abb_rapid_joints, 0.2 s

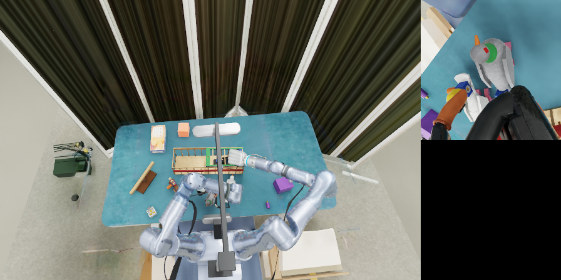R joints 45 -57 40 -102 -24 -4 -106, 435 -142 186, -5 -10 -99, 32 94 -11, 65, tips -43 82 127, -59 136 143, -43 77 79, -57 76 66, -73 78 57. L joints -118 -104 -33 -70 -83 100 45, 285 23 109, -3 -39 -92, 65 69 -32, 65, tips 17 83 131, 33 143 143, 30 84 80, 44 81 69, 59 84 56. Camera -103 22 1354, 51 -1 -86, -6 -100 -2
T_ROB_R: MoveAbsJ [45.3,-57.1,40.4,-102.2,-24.5,-3.6,-106.5], vmax, fine, tool0;
T_ROB_R: g_MoveTo 65.2;
T_ROB_R: Set_thumb [-42.9,82.2,126.7];
T_ROB_R: Set_index [-58.8,136.5,142.6];
T_ROB_R: Set_middle [-42.7,77.1,78.8];
T_ROB_R: Set_ring [-56.9,76.3,66.1];
T_ROB_R: Set_little [-72.7,78.2,56.6];
T_ROB_L: MoveAbsJ [-118.3,-103.5,-33.1,-70.3,-83.0,100.1,45.0], vmax, fine, tool0;
T_ROB_L: g_MoveTo 64.8;
T_ROB_L: Set_thumb [17.0,82.9,131.3];
T_ROB_L: Set_index [33.5,142.7,143.0];
T_ROB_L: Set_middle [30.0,83.6,79.8];
T_ROB_L: Set_ring [44.3,81.3,69.1];
T_ROB_L: Set_little [58.6,84.1,56.2];

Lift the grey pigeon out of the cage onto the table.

T_ROB_R: g_MoveTo 71.1;
T_ROB_R: Set_thumb [-42.8,82.5,126.5];
T_ROB_R: Set_index [-58.9,136.0,142.6];
T_ROB_R: Set_little [-72.6,78.2,56.6];
T_ROB_L: MoveAbsJ [-123.0,-109.8,-34.5,-54.1,-87.6,105.3,47.2], vmax, fine, tool0;
T_ROB_L: g_MoveTo 71.0;
T_ROB_L: Set_thumb [17.0,83.0,131.2];
T_ROB_L: Set_index [33.6,142.1,143.0];
